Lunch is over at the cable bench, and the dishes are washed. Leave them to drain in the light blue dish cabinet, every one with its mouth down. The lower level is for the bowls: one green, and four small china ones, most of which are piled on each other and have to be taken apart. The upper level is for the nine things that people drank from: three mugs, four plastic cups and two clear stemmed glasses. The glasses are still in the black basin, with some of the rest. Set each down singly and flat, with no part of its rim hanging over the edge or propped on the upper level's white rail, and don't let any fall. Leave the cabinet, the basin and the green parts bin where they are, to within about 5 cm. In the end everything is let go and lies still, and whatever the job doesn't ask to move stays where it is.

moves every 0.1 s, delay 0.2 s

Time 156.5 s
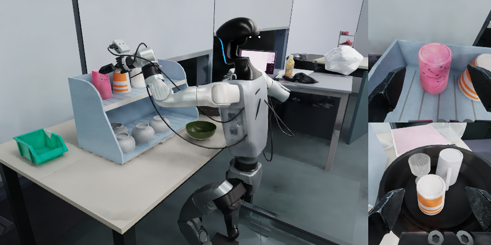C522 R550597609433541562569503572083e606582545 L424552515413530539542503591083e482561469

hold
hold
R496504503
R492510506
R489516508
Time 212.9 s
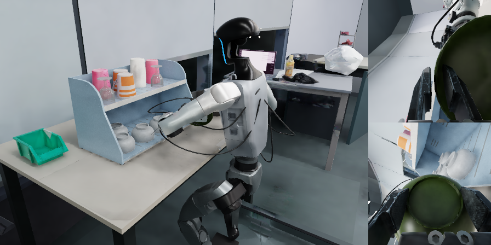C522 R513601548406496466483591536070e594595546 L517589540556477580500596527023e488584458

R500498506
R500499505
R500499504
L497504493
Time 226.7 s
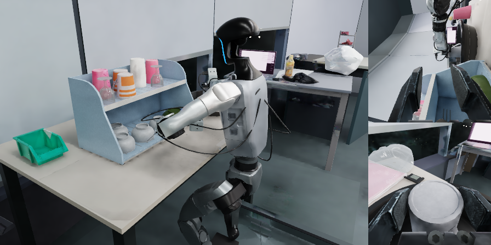C522 R534597645488519597599500512067e568587564 L512593526555478581499596527036e489581448

R500498501
hold
hold
hold
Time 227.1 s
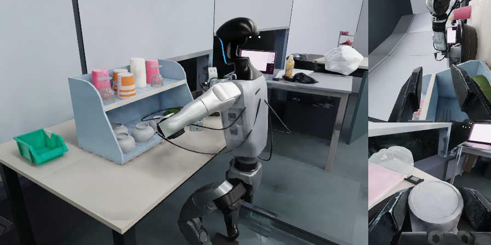C522 R534596646488518598599501512067e568587564 L512593526555478581499596527036e489581448

hold
R499490493501497501490
R497480486503494502490
R494466476505490503490
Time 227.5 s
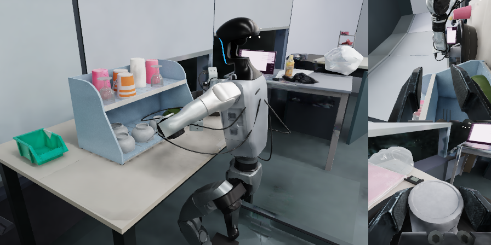C522 R534596645488518598599501512067e570587564 L512593526555478581499596527036e489581448

R491459470505488505490
R490451465506486506490
R490447462507484507490
R489446459507483507490
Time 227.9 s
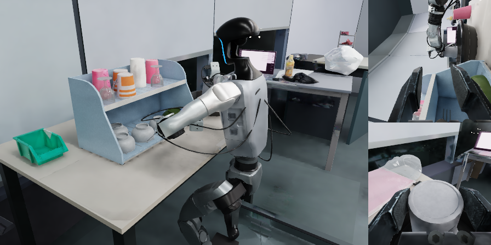C522 R532583636475511596597504525067e578586563 L512593526555478581499596527036e489581448

R489448458507483507490
R486451456507483507490
R486454455507483506490
R483458454507483506490
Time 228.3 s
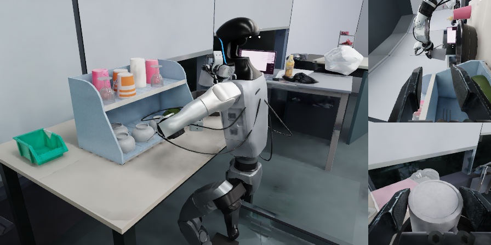C522 R528564622454499589589508546067e585583562 L512593526555478581499596527036e489581448

R482462454506483505490
R482472459504485504490
R484478464503487504490
R485484469502489503490
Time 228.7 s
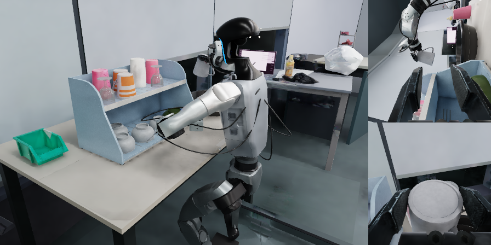C522 R520548604436487576576509565067e586580564 L512593526555478581500596527036e489581448

R490492481501494501490
R488495481500494500490
R485498477499493500490
R481495470500490501490
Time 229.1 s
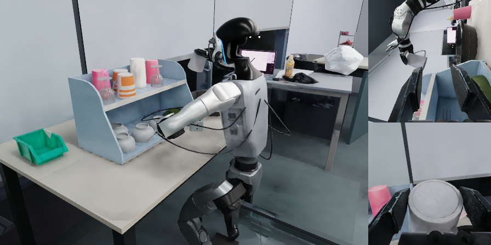C522 R516542595429482568568508573067e584577565 L512593526555478581500596527036e489581448

R487500481499493500490
R486503482498494499490
R482503478497494499490
R477501470498492499490
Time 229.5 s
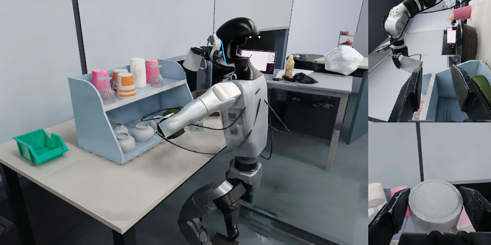C522 R511539585423479560560507580067e581575567 L512593526555478581500596527036e489581448

R484506482497495498490
R483511484496496496490
R480511480496495496490
R476509472497493497490
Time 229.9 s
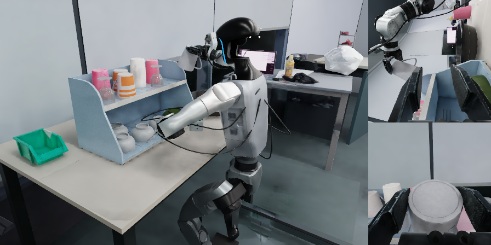C522 R505537574418478552552506585067e576571569 L512593526555478581500596527036e489581448

R482512483496496496490
R481514483496497495490
R478514481496496495490
R473514473496494495490
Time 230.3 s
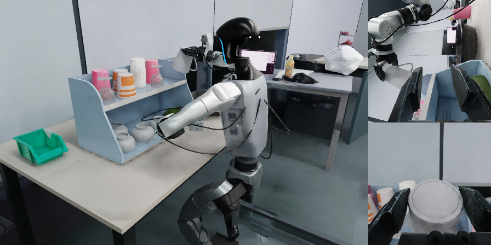C522 R498538564414480546546506589067e567568570 L512593526555478581500596527036e489581448

R480514484496497495490
R477513486497498495490
R473513486497498494490
R467512478498496494490
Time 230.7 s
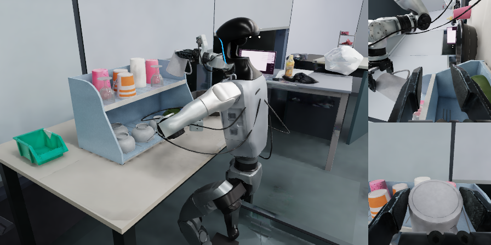C522 R492540555410484539539507592067e556568570 L512593526555478581500596527036e489581448

R477511489499499495490
R474512492499500494490
R469511492499499494490
R461511486498497492490
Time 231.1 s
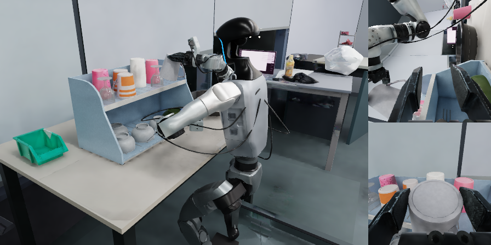C522 R484542547407488534534506594067e548567567 L512593526555478581500596527036e489581448

R473510493499499494490
R471510497499500493490
R466511500499500492490
R467509499499500492490
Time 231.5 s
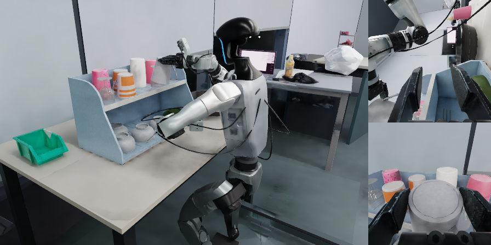C522 R474545543405496531531505595067e540567563 L512593526555478581500596527036e489581448

R466511503499501491490
R464511504499501491490
R472508503500500493490
R476509504500501494490
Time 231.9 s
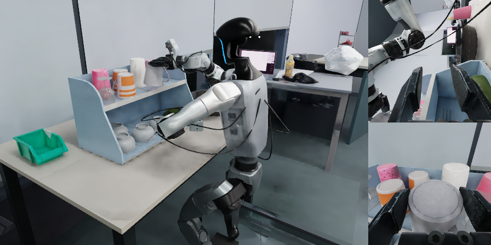C522 R463548543405505530530504595067e535564560 L512593526555478581500596527036e489581448

R476508502500500494490
R477506500500500495490
R482507502500500495490
R485508501500500496490
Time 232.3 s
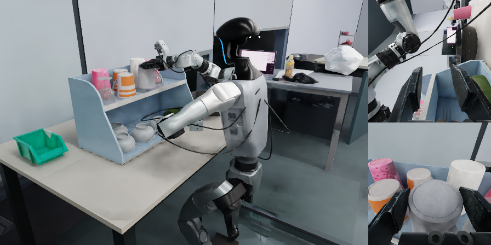C522 R453551544406513530531502595067e531562556 L512593526555478581500596527036e489581448

R487508499500500497490
R489506498500499498490
R493505497
R496504496
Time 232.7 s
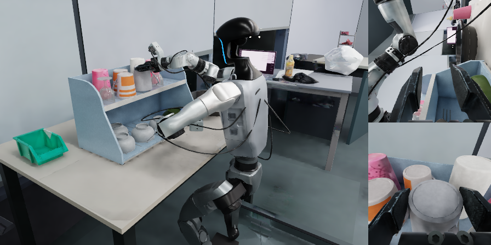C522 R450555545406518530531501595067e529561554 L512593526555478581500596527036e489581448

R497505495
R498508495
R498506494
R498505493
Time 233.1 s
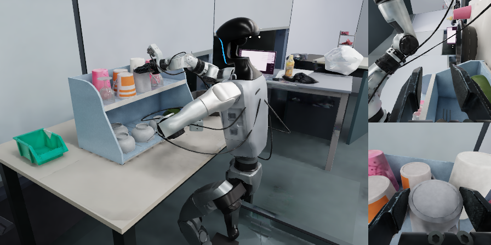C522 R449557546406517531531501595067e529561554 L512593526555478581500596527036e489581448

R498505494
R498505494
R498505494
R498505494
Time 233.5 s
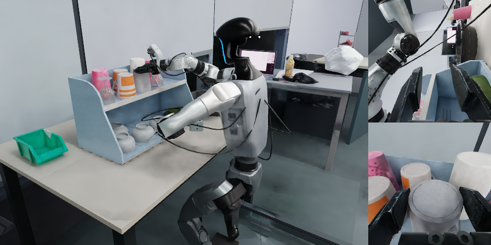C522 R449556546406516531531501595067e529562554 L512593526555478581500596527036e489581448

R498505496
R499505497
R499504498
R500504498
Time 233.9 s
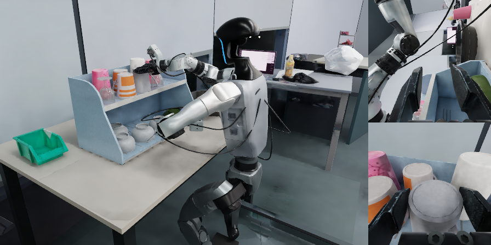C522 R448556545406516530531501595067e529562553 L512593526555478581500596527036e489581448

R500504499
R500504498
R500503499
R500503499
R500503499
R500502500
R500502500
hold
R500501500500500499518
R500501500500501499518
R500499501500501501513
